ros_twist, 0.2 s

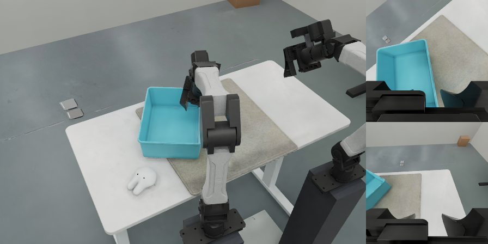R 335 -250 230, 74 0 -68, 1 -100 1, 74. L 366 134 153, 46 -21 -86, -59 -80 -11, 74. Camera -437 547 960, 66 -29 -69, -40 -91 0

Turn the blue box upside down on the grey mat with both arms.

right_twist: {linear: {x: 0.000, y: 0.000, z: 0.000}, angular: {x: 0.00, y: 0.00, z: 0.00}}
right_gripper: {position: 0.074}
left_twist: {linear: {x: 0.050, y: -0.084, z: -0.099}, angular: {x: -0.04, y: -0.04, z: 0.16}}
left_gripper: {position: 0.074}
